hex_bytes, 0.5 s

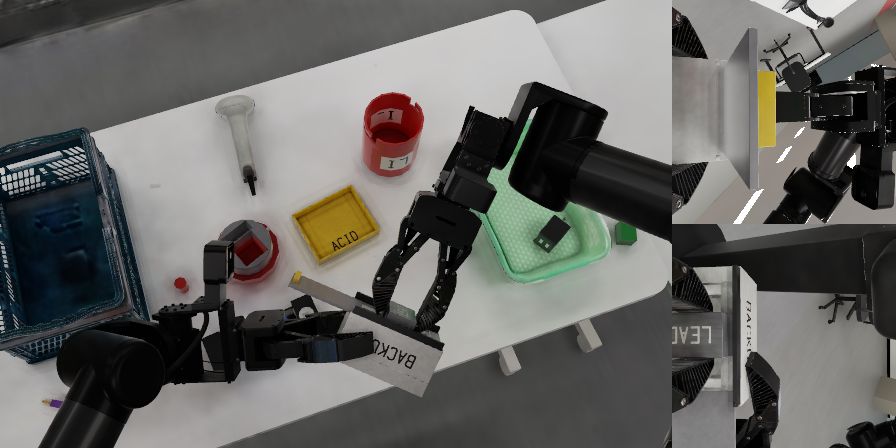R 80 884 221, -38 48 -79, -92 -14 37, 36. L 42 897 202, 99 -10 4, -7 -86 -50, 72. Camera 1166, 0 93 36, 100 0 0

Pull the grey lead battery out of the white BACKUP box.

7FB7F86887FF8027FEFFF8067FB804800800800B11
